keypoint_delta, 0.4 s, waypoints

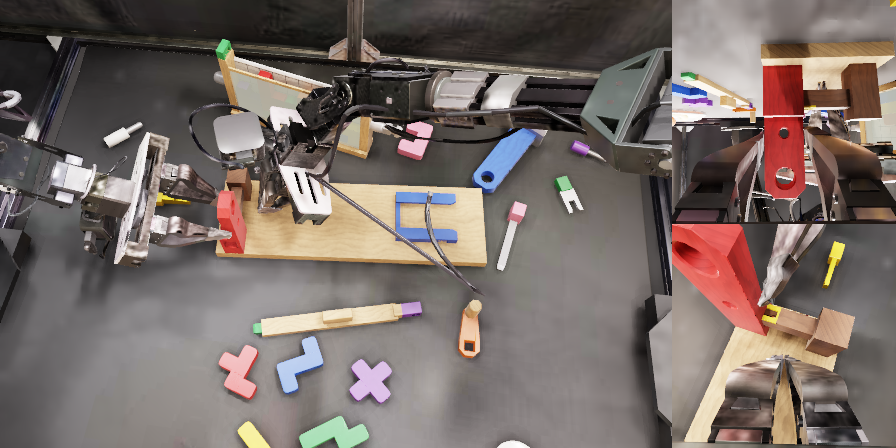R -97 672 342, -54 82 -17, -29 1 96, 0. L -137 620 299, 87 49 -2, 4 -3 100, 33. Camera 699, -1 90 43, 100 1 0

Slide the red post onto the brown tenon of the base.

R502495499500500499499500499 L500500513499501468502499534
